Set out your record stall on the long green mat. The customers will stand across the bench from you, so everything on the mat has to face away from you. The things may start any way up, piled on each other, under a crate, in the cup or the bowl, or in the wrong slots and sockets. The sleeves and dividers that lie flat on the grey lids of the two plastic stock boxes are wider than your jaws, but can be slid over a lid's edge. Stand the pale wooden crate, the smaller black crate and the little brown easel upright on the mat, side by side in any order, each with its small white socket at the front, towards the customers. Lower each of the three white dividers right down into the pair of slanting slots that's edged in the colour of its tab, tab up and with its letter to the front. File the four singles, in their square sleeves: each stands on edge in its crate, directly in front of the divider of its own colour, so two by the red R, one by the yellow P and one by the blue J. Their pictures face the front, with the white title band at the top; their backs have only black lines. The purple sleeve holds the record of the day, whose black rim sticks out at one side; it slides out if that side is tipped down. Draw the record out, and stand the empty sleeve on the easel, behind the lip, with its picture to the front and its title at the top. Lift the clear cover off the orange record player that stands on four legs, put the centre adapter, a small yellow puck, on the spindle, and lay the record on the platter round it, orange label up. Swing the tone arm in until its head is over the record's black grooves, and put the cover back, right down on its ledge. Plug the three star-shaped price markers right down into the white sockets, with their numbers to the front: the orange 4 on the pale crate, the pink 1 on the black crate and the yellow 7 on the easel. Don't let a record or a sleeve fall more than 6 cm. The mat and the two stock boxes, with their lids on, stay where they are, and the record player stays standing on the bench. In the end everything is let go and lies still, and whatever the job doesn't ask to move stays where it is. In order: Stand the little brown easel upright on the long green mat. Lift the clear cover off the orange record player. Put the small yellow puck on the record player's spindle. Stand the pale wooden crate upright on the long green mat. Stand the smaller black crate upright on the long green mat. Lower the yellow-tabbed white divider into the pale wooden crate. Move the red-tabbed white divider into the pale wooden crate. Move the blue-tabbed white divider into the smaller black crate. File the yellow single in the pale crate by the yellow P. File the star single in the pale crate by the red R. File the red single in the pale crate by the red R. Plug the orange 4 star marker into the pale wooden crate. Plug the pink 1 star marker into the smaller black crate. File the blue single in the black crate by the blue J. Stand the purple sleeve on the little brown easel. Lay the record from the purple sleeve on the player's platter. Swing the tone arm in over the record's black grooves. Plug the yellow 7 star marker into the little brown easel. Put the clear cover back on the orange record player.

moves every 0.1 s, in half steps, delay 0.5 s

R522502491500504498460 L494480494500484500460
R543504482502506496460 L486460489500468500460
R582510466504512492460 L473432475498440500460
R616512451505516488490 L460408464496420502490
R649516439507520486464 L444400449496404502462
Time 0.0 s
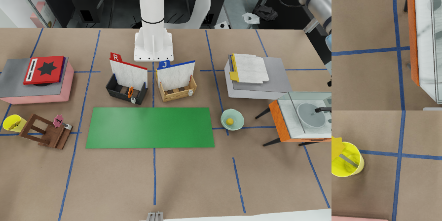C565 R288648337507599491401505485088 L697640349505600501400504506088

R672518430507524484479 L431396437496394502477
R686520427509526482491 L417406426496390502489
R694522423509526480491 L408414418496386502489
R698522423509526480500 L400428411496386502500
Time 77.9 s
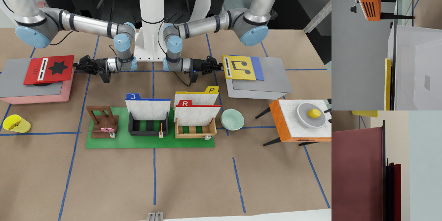C565 R380669390401500487500400500028 L583670400600499498501600500028

R478498497 L522498499
R456498494 L546498498
R442496491 L560498497
R434496489 L568498497
R450496492 L554498497
R466498494 L538500498
R482498497502500500473 L522500497500500500473
R494498498502500500473 L510500496500500500473
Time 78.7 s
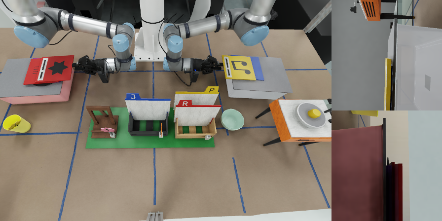C565 R377669390401499487501400501028 L586670400600500497500600500028

R498498498502500500473 L504500498500500500473
hold
R500498498500500500486 L502500498500500500486
R500500498500500500495 L502500498500500500495
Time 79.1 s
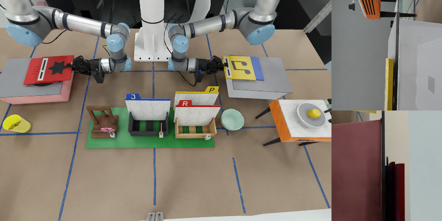C565 R371669389401499487501400500028 L592670400600500497500600500028

R500500498500500500495 L502500498500500500495
R500500500500500500495 L502500498500500500495
R500476500502500498495 L502476498
R500452500502498494495 L502454498502502502495
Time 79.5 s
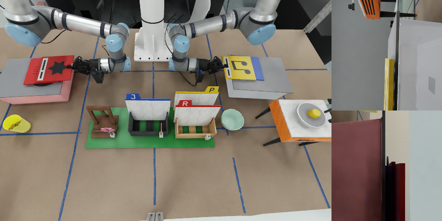C565 R371669389401499487501400500006 L592670400600500497500600500006

R494414496515494473495 L498412492513514513495
R488386491528490451495 L493378488525526525495
R485364487541486428495 L487344481540542540495
R481350483550484412495 L483320477552556553495
R485342481555478402495 L477304473559564559495
R487338481555474396495 L475294469565570563495
R497334478553468394495 L470292463567572565495
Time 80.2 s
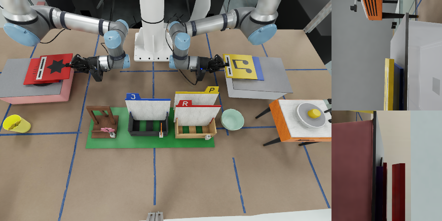C565 R371662389401506486495400496006 L592663399600503494497600503006

R505334476551464392495 L466290456567574567495
R517334473545458392495 L460294448567574567495
R529334471541452392495 L453296442565574567495
R548340468533448391495 L443304431565574567495
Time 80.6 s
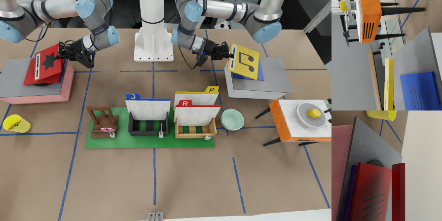C565 R369645386411544486460412475006 L589642396593528476479594527006

R564342463527444389495 L434310423565574569495
R586356458521442389495 L418324408565576569495
R604366455515440389495 L403334395565578571495
R622388454507440390495 L388358377563576569495
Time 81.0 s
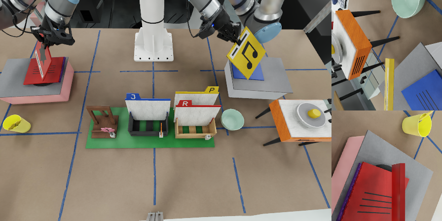C565 R369626383442581489432445451006 L584617390571561465468573560006

R634408452501442392495 L374378362561576569495
R636434456495448398495 L380412364549564558495
R634454460493452404495 L392444371538552548495
R622474470490458411495 L421468400524534533495
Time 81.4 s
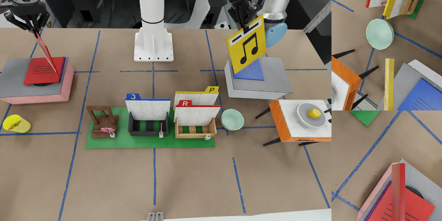C565 R377608378486599493429485432006 L577597382542586470471544585006

R613488475490462419495 L443486429515520521495
R609500481488464423495 L462498452509512512495
R607508483488466423495 L474502467506506508495
R617518486484466417495 L477508473504504506495
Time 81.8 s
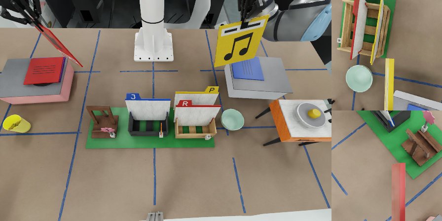C565 R394598372531595495446513417006 L563585367512598485489516598006

R629526486480466409495 L479510475
R647538485473464395495 L472522465
R663548484468464382495 L464536456
R675558486460466368495 L449568439
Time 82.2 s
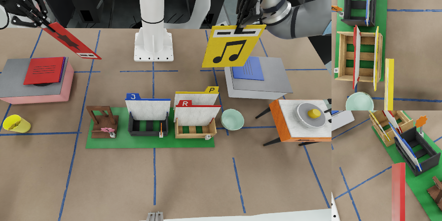C565 R407596368558582496462523410006 L557583358502600491497509600006

R687564489457468358495 L437600427
R680564495457472358495 L434636421
R670562500459476360495 L434666421
R644554507466482376495 L443682431
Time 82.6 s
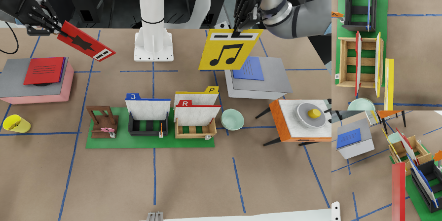C565 R418599365577564498478523405006 L554585355500600491497509600006

R618546510473486395495 L453692442
R578534510484492425495 L464676458
R546522508490496453495 L473656471
R524512507495498476495 L483628483
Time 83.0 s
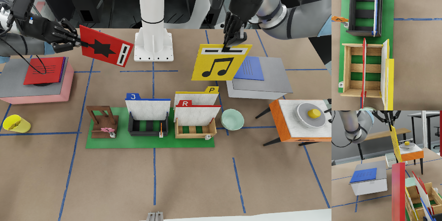C565 R436605361596528500497512401006 L547597346500600491498509600006

R512508505499500488495 L488604491
R506504504 L494572496
R504502502 L496548500
R502502502 L498528500
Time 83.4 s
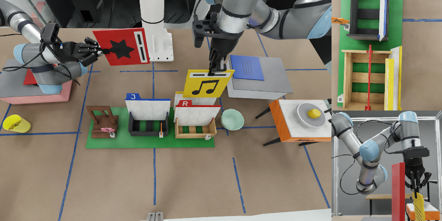C565 R449610362599488505505501400006 L542618339500600491498509600006

L498516502
L498510502
L498506502
L498504502
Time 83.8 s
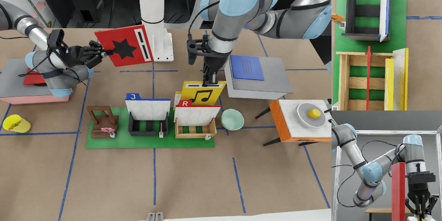C565 R451611362598482505505500400006 L541629338500600491497509600006

hold
hold
hold
hold
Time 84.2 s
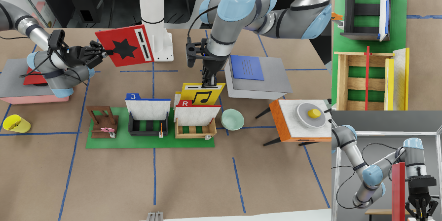C565 R451611363598482505505500400006 L541631338500600492497508600006

hold
hold
hold
hold
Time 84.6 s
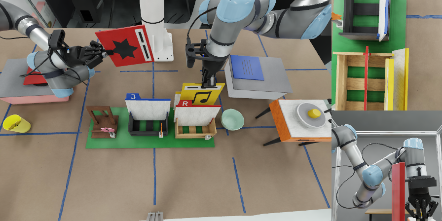C565 R451611363598482505505500400006 L540631338500600492497508600006

hold
L500510500498502500495
L498524500496502498495
L498532498
L500538500
L502534498
L502530498
L502526498
L502524500
L502520500
L502514500
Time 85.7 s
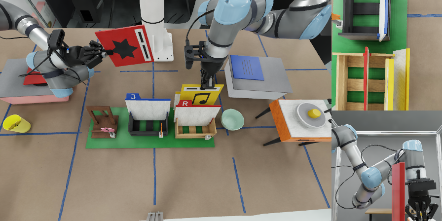C565 R451611363598482505505500400006 L540634338501600490498510600006

L502510500
L502508500
L502506500
L502504500
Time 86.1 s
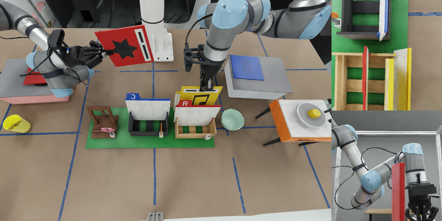C565 R451611363598482505505500400006 L540637337501600490498510599006

L502504500
hold
hold
L502520500
